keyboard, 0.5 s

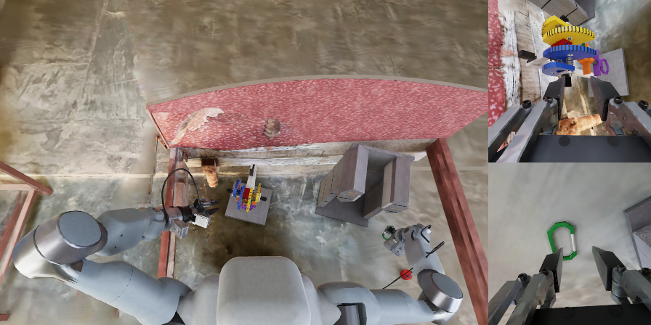R 735 1472 258, 13 96 25, -74 -7 67, 37. L -102 1084 297, 66 65 38, -22 66 -72, 30. Camera 1549, 0 91 40, 100 0 0

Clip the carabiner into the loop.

R> d30 f5 s4 i1 q3 l5
